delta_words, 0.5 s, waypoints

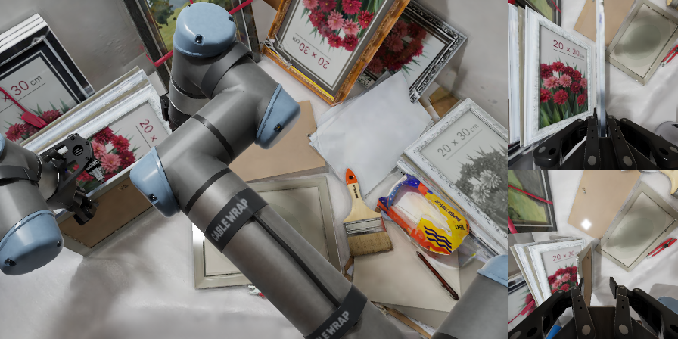R -133 678 325, -24 97 -6, 63 11 -77, 55. L -329 742 231, 9 99 10, 64 2 -77, 14. Camera 972, 0 93 38, 100 0 0

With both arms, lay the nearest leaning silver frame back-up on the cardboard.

R left 57 down 54 away 20 tipnear 4 ccw 1 tipright 3 close 24 L right 0 tipaway 0 close 14
